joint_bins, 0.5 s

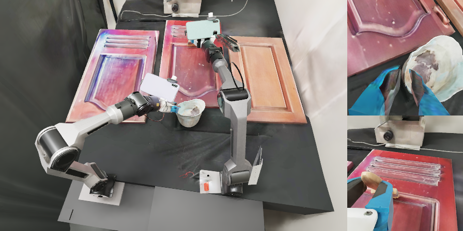R joints 12 131 -112 4 8 133, 728 -159 157, 91 11 -39, 12 -99 0, 25. L joints -42 87 -61 9 31 111, 322 -49 101, 46 -45 -76, -51 -84 19, 8. Camera -160 -35 883, 48 0 -88, -1 -100 -1

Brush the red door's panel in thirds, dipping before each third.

129 114 148 121 128 135 0 128 128 128 128 128 128 11
